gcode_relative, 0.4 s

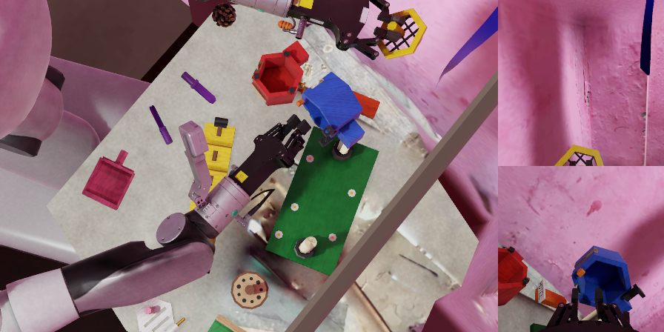R 450 87 141, 44 90 3, 60 -32 73, 21. L 533 187 398, 99 2 -10, 2 -100 -1, 13. Camera 459 -202 1343, -5 17 -98, 96 29 0

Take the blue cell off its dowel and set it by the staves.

T1 G91 G1 X1.2 Y-0.4 Z-8.5 A-2.1 B-10.7 C1.6 S30.4
T2 G91 G1 X0.0 Y0.0 Z0.0 A0.0 B0.0 C0.0 S0.0
